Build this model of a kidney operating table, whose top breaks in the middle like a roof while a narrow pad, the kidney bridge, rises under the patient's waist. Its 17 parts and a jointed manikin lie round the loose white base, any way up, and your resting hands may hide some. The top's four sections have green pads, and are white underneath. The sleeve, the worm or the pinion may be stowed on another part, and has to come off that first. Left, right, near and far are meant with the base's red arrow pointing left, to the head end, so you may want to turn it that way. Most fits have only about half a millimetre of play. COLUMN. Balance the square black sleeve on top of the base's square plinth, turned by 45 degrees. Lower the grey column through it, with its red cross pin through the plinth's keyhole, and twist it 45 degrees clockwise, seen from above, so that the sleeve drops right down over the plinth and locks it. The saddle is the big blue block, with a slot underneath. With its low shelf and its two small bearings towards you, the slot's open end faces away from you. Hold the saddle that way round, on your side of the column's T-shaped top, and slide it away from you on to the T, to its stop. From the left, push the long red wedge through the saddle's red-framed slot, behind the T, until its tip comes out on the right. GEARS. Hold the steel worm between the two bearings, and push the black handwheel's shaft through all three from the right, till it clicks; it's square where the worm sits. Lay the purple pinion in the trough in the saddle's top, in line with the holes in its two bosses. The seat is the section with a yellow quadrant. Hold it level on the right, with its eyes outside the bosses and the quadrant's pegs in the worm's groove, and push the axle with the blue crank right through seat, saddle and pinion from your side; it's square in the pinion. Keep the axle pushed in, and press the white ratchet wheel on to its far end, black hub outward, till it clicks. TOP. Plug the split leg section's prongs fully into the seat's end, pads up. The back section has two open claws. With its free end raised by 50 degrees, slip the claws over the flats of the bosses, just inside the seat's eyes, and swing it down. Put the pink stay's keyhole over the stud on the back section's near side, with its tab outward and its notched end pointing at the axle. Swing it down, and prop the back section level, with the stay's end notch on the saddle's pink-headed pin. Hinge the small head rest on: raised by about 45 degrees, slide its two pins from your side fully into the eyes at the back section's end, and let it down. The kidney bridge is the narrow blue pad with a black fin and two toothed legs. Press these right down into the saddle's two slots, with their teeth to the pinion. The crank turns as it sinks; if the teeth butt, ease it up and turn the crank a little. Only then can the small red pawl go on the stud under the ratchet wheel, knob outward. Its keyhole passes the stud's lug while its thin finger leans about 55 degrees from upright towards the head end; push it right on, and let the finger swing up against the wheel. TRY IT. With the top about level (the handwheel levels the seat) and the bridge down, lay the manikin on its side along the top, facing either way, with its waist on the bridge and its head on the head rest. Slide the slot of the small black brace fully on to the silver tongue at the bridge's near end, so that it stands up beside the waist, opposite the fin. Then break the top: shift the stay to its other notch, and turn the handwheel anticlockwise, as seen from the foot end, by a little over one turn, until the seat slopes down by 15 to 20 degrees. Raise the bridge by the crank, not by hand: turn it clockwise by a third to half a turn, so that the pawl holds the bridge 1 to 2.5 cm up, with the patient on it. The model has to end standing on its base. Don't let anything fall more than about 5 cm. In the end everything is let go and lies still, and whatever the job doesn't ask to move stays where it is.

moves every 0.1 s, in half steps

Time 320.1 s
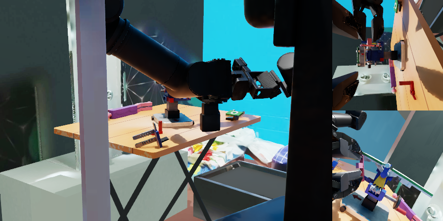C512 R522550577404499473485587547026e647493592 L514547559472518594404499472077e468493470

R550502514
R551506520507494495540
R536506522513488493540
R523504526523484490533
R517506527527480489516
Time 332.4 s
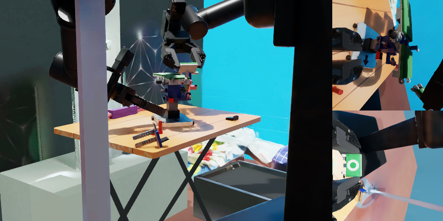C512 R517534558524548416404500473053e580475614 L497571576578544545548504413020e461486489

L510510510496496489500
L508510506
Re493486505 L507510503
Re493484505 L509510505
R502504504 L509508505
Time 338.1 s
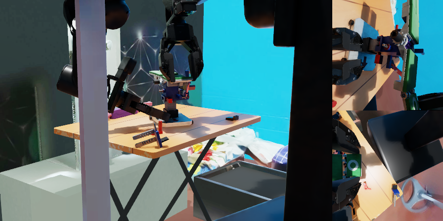C512 R513545558511595471404503473054e573451619 L500575580579541547550503413020e467492496

L500512490
L500512490
L500512490
L500512490
R502498501490500497490 L500512490
R502494501478500492490 L500512490
R500492503471502492490 L500512490
R502492501471502492490 L500512490
R502492501472502490490 L500512490
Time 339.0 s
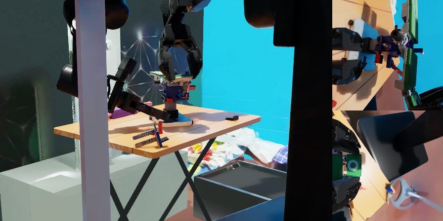C512 R513543559516587453404503472054e577456619 L500575580578541547550503413020e467492496

R501492498472502490490 L500512490
R501496498482502493490 L500512490
R501500498494502498490e505518497 L500512490
R503500497 L500512490
R504500495 L500512490
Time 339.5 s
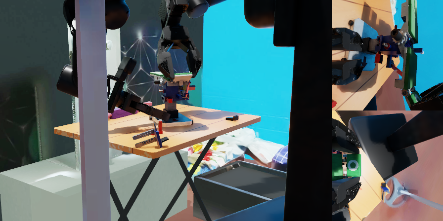C512 R512542559518581444404503474054e578460619 L500575580579541547550503413020e467492496

R505500497 L500512490
R505500497 L500512490
R504500495 L500512490
R504500495 L500512490
R504500495 L500512490
R504500495 L500512490
R503500497 L500512490
R503500497 L500512490
R504500498 L500512490
R504500498 L500512490
R503500497 L500512490
R503500497 L500512490
R503500497 L500512490
R503500497 L500512490
R503500497 L500512490
L500512490
L500512490
L500512490
R503500503500496500490 L500512490
R503500505 L500512490
R501502506 L500512490
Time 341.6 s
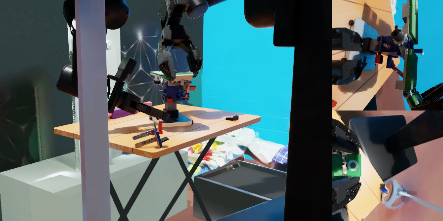C512 R513542559519581444404503472054e578460619 L500575580579541547550503413020e467492496

R500502503 L500512490
L500512490
L500512490
L500512490
L500512490
L500512490
L500512490
R499502504499498502490 L500512490
R499502507 L500512490
R499502504 L500512490
R497500503 L500512490
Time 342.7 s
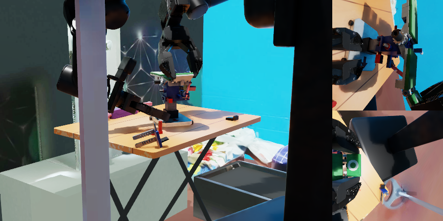C512 R513542559519581444405502470054e578461619 L500575580579541547550503413020e467492496

R497500503 L500512490
R497500503 L500512490
R497500503 L500512490
R497500503 L500512490
L500512490
L500512490
L500512490
R497500500 L500512490
R494500501 L500512490
R493500499 L500512490
R491500498 L500512490
R488500498500502503490 L500512490
R491500498 L500512490
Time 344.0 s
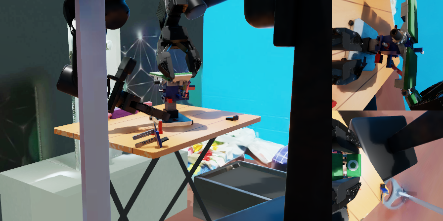C512 R512542559520581444404503471054e577461618 L500575580579541547550503413020e467492496

R500500500500500500490 L500512490
L500512490
L500512490
L500512490
L500512490
R498500499 L500512490
R498498499 L500512490
R496498499501502498490 L500512490
R496496499 L500512490
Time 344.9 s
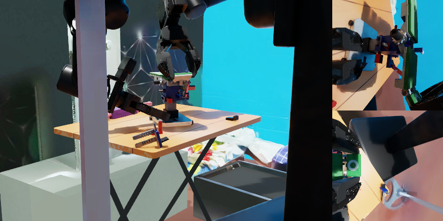C512 R512542559520581444404504471054e577461618 L500575580579541547550503413020e467492496

R496496499 L500512490
L500512490
L500512490
L500512490
L500512490
L500512490
L500512490
L500512490
R498498499500502500490 L500512490
R497498497500504500490 L500512490
L500512490
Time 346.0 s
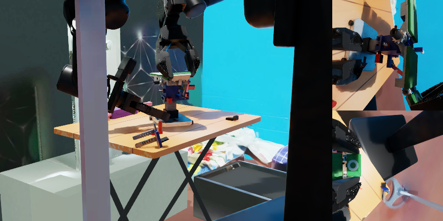C512 R511542559519581445404504473054e576460618 L500575580579541547550503413020e467492496

L500512490
L500512490
L500512490
L500512490
L500512490
L500512490
L500512490
L500512490
R498502499 L500512490
R498502499499500502490 L500512490
R497502500 L500512490
R497502500499498502490 L500512490
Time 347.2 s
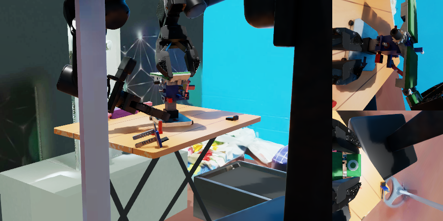C512 R511542559518581444404503473054e577460618 L500575580579541547550503413020e467492496

L500512490
L500512490
L500512490
L500512490
L500512490
L500512490
L500512490
L500512490
R500504500516500505490 L500512490
R500508500531500509490 L500512490
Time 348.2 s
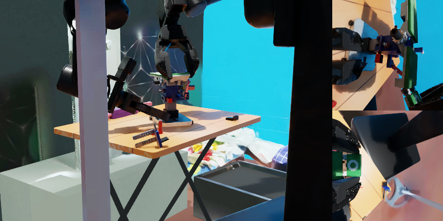C512 R511542559517583447404503473054e576460618 L500575580579541547550503413020e467492496

R501508498535498510490 L500512490
R503510500535498510490 L500512490
R503510500537498512490 L500512490
R503510500538496510490 L500512490
R502510501537496509490e470492483 L500512490
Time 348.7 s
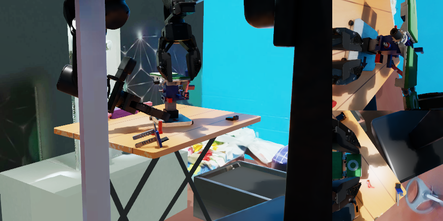C512 R511545559510597477404503473054e571451617 L500575580579541547550503413020e467492496

R502510501535498510490e468500479 L500512490
R501506498519500508490 L500512490
R504502498506498502490 L500512490
L500512490
L500512490
L500512490
L500512490
L500512490
L500512490
L500512490
L500512490
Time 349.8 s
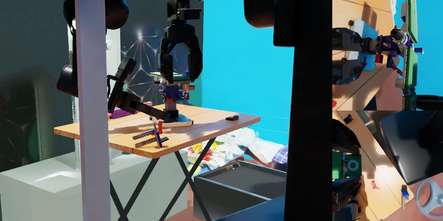C512 R511546559505600492404503472054e567450615 L500575580579541547550503413020e467492495

R498500499500500500514 L499502489
R498500499500500500514 L497490487
R497474503500500500513 L484478482
R497446507500502500507 L468470482
R501446506491508505481e540500524 L476482486
